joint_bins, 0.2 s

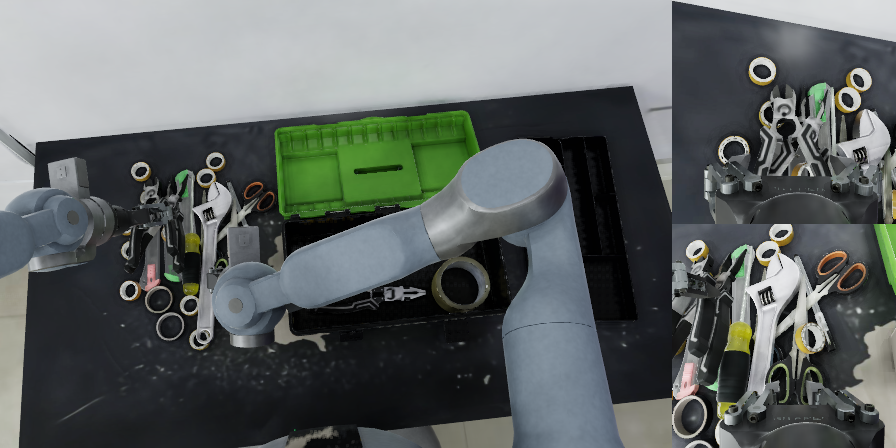R joints -160 -83 97 101 148 19 59, 387 147 24, 35 24 -91, 2 -97 -25, 29. L joints 121 47 -46 -100 -148 12 -9, 494 278 40, 30 -20 -93, 3 -98 21, 88. Camera 145 -18 1014, 30 -3 -95, -11 -99 0

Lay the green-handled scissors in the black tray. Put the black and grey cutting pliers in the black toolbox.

128 128 128 127 128 127 129 0 128 128 128 129 129 130 130 115
